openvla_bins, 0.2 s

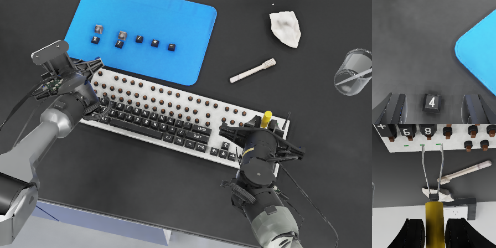R 158 0 930, 24 -49 84, -95 -28 11, 13. L -280 -119 1059, -38 -32 87, 85 -48 20, 38. Camera 990, 0 -36 -93

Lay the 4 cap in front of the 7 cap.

128 128 128 128 128 128 0 127 126 138 127 131 137 99
